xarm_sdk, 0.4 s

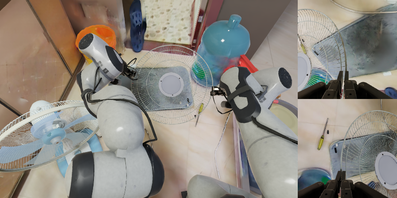R 445 -359 330, 44 25 -86, 11 94 33, 4. L 613 29 332, 20 -39 -90, 59 78 -21, 6. Camera 19 33 1080, 51 -8 -86, -16 -99 0
right.set_servo_cartesian([444.9, -359.3, 330.1, 159.2, 22.6, 165.1])
right.set_gripper_position(41)
left.set_servo_cartesian([613.2, 29.0, 331.7, -166.9, 22.7, 148.2])
left.set_gripper_position(61)

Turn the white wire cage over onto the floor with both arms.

right.set_servo_cartesian([404.0, -336.3, 303.9, 157.7, 7.6, 164.6])
right.set_gripper_position(0)
left.set_servo_cartesian([566.6, 26.5, 308.2, -166.4, 7.2, 147.8])
left.set_gripper_position(0)
